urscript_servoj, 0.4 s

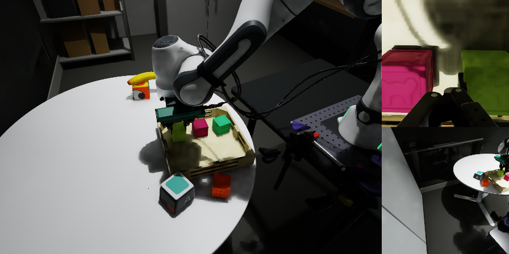R joints -12 44 -17 -98 15 137 67, 574 -311 42, 0 -1 -100, 98 -21 0, 48. Camera 801 263 653, -31 -65 -70, -90 44 0
servoj([-0.2032, 0.7750, -0.3038, -1.7050, 0.2602, 2.3979, 1.1772])
rq_move(117)

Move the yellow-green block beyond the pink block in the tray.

servoj([-0.2137, 0.7782, -0.2968, -1.6920, 0.2683, 2.3833, 1.1643])
rq_move(66)
